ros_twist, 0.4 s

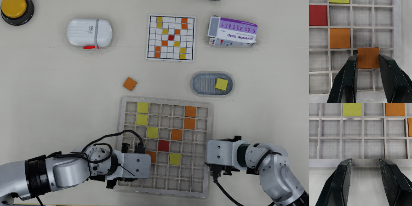R 173 -109 18, 5 60 -80, 100 -9 0, 34. L 138 61 25, -14 -50 -85, -99 10 10, 24. Camera 141 3 864, 18 2 -98, -1 -100 -2

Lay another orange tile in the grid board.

right_twist: {linear: {x: 0.000, y: 0.000, z: 0.000}, angular: {x: 0.00, y: 0.00, z: 0.00}}
right_gripper: {position: 0.034}
left_twist: {linear: {x: 0.004, y: 0.001, z: -0.007}, angular: {x: 0.01, y: 0.00, z: 0.00}}
left_gripper: {position: 0.014}
